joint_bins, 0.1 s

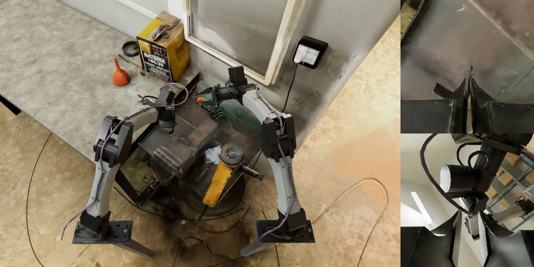R joints 17 142 122 -25 -61 94, 496 -13 276, 8 94 -34, -71 -18 -68, 23. L joints -24 138 103 -26 -3 -25, 492 111 78, 46 -16 -87, -2 -99 16, 3. Camera -148 -18 1065, 51 -1 -86, 0 -100 0

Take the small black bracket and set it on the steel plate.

128 128 128 128 128 128 68 128 129 127 130 128 128 0
